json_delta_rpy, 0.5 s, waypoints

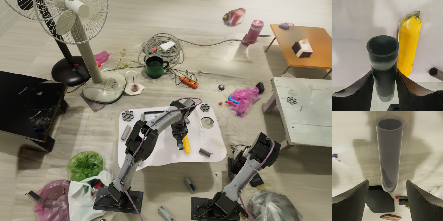R 223 -405 -197, 3 -2 -100, -9 -100 2, 57. L 333 -34 58, 6 -5 -100, 21 -98 6, 32. Camera -110 21 985, 55 3 -84, 9 -100 2

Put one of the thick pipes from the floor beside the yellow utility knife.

{"right": {"position": {"x": 4.3, "y": -3.6, "z": -4.0}, "rotation": {"roll": -0.4, "pitch": -0.4, "yaw": 0.0}}, "left": {"position": {"x": -1.1, "y": 1.9, "z": -13.3}, "rotation": {"roll": 1.0, "pitch": 1.2, "yaw": 0.4}, "grip": 0.00}}
